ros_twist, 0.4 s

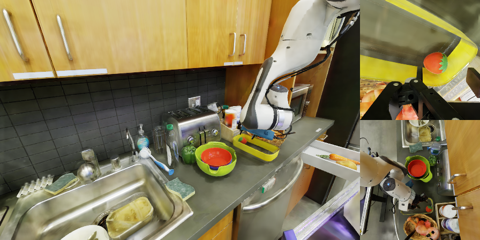R 495 -61 243, 49 -21 -85, 74 61 28, 61. Camera -16 584 630, 85 -39 -35, -44 -90 -6

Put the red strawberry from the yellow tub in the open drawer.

twist: {linear: {x: 0.033, y: -0.016, z: -0.058}, angular: {x: 0.02, y: 0.01, z: 0.00}}
gripper: {position: 0.051}
